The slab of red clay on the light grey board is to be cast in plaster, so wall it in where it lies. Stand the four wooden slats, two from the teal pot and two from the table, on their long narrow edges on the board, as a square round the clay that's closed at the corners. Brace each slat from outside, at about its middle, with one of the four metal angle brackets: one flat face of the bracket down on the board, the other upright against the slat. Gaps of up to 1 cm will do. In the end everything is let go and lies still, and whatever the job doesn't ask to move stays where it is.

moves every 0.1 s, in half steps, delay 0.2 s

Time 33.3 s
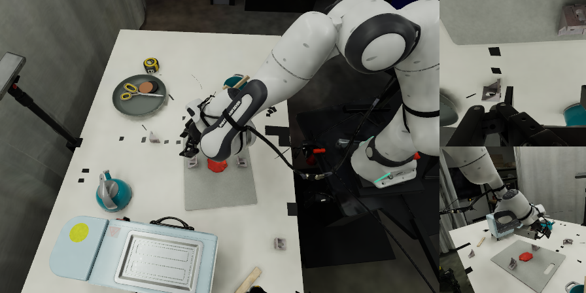C562 R463709363443582499506502400075e574582361

R432532532496504499500
R428536535498504500500
R417536542498504502500
R430534532
R428538533496502499500
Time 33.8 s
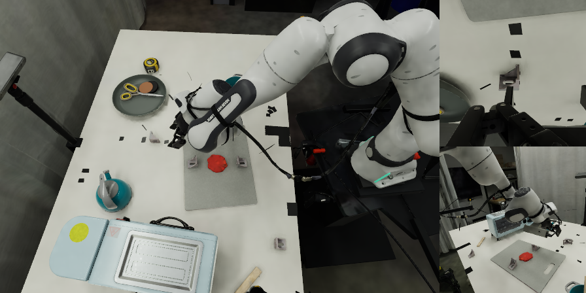C562 R452708371443582501501501400075e570587358

R425540539496502499500
R419540542498502500500
R421550538498502502500
R424562531
R447560516
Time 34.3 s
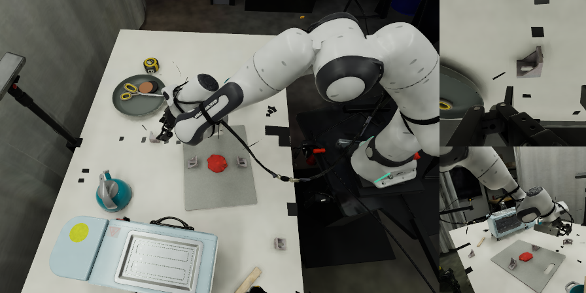C562 R440710380441581502498501400075e565596356

R458568508
R470570499
R476562496
R480560497
R482558497
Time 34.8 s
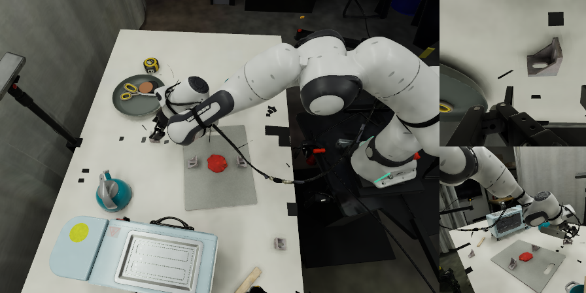C562 R432716383440580503497501400075e562607356

R486554498
R488552498
R492546499
R492544499
R492546499
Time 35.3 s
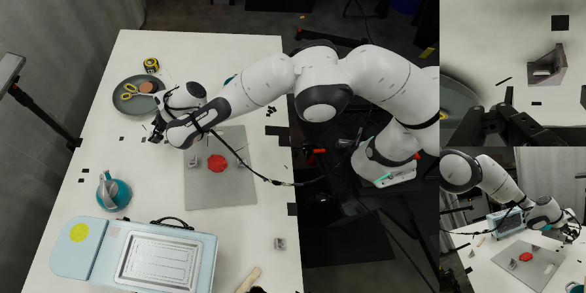C562 R430721383440580503497501400075e560613356

R492548497
R494546497
R496542497
R498536498
R500532498
